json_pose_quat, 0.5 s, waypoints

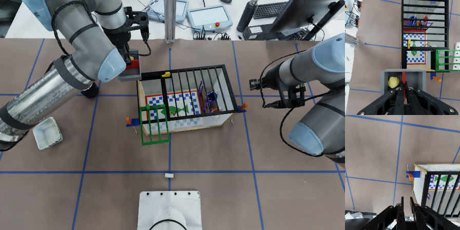R 504 -342 253, 31 4 -95, -12 99 0, 22. L 595 149 291, -1 0 -100, -99 -12 1, 7. Camera 186 -8 796, 35 -2 -94, -1 -100 1
{"right": {"position": [0.504, -0.342, 0.253], "rotation": [0.155, -0.057, 0.986, 0.009], "gripper": 0.022}, "left": {"position": [0.595, 0.149, 0.291], "rotation": [0.002, 0.747, -0.665, -0.004], "gripper": 0.007}}

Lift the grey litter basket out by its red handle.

{"right": {"position": [0.505, -0.342, 0.253]}, "left": {"position": [0.688, 0.247, 0.236], "rotation": [0.002, 0.747, -0.664, -0.003], "gripper": 0.000}}
